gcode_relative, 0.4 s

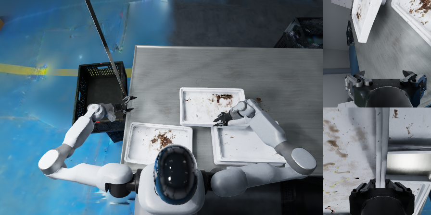R 399 -313 178, 1 43 -90, -100 3 0, 23. L 539 227 212, 49 -71 -50, -41 32 -86, 101. Camera -88 44 1377, 45 0 -89, 1 -100 0

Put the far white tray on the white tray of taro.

T1 G91 G1 X-38.4 Y-44.5 Z0.9 A-0.3 B0.2 C0.1 S0.0
T2 G91 G1 X0.0 Y0.0 Z0.0 A0.0 B0.0 C0.0 S101.5
